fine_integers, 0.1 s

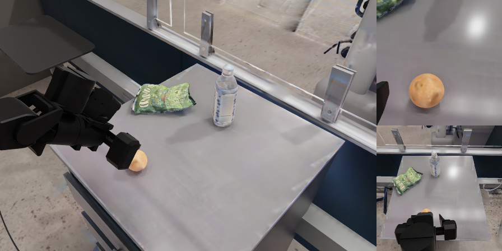R 413 27 173, 72 6 -69, 7 -100 -1, 86. Camera 182 -400 649, 52 50 -69, 70 -72 0
41319,2651,17346,-28492,-946,-12225,8600

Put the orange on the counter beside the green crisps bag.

42330,4022,11383,-28528,-1322,-11904,8600
